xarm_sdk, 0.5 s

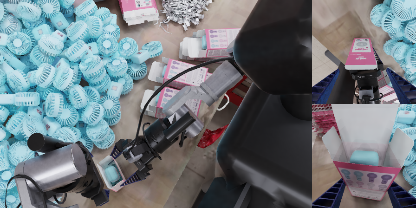R 298 234 75, 34 87 -34, 93 -37 -1, 78. L 316 263 213, -7 -11 -99, 86 -51 0, 103. Camera 129 268 1113, 16 -27 -95, -86 -51 0
right.set_servo_cartesian([298.0, 234.5, 75.1, -177.8, -69.9, 66.1])
right.set_gripper_position(643)
left.set_servo_cartesian([316.0, 262.8, 212.6, 180.0, 7.6, 59.0])
left.set_gripper_position(850)

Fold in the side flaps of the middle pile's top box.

right.set_servo_cartesian([297.9, 234.2, 75.2, -177.9, -69.8, 66.2])
right.set_gripper_position(303)
left.set_servo_cartesian([298.7, 236.9, 169.5, 179.9, 7.6, 58.7])
left.set_gripper_position(725)
